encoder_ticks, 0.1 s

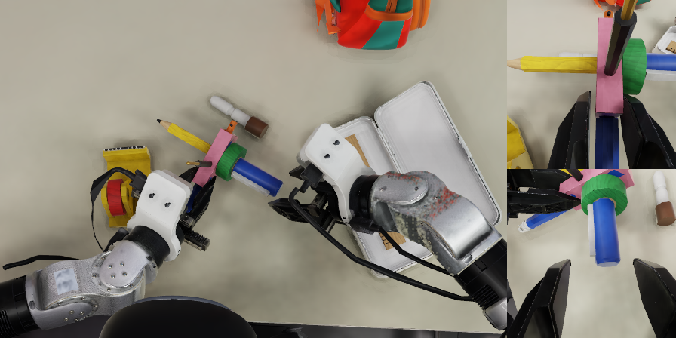R joints -62 -75 50 -14 84 38 23, 273 -69 98, 24 75 -61, 85 -47 -25, 44. L joints -41 59 -54 -37 -72 15 48, 289 33 73, 81 -44 -38, -46 -88 4, 17. Camera 60 -42 913, 28 2 -96, 6 -100 0
1346,1194,2620,1883,3001,2475,2310,44,1585,2715,1437,1625,1229,2215,2590,17

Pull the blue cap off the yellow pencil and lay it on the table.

1348,1194,2617,1889,3008,2472,2310,43,1589,2709,1429,1623,1238,2215,2589,0
